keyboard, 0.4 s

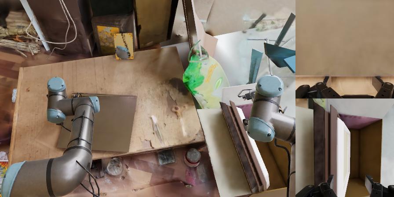R 450 934 445, 27 96 0, 95 -26 17, 68. L -452 1222 651, -17 98 1, -7 -1 -100, 87. Camera 1231, 0 85 53, 100 0 0

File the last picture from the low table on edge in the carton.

R> x1 L> d77 r1 s17 q1
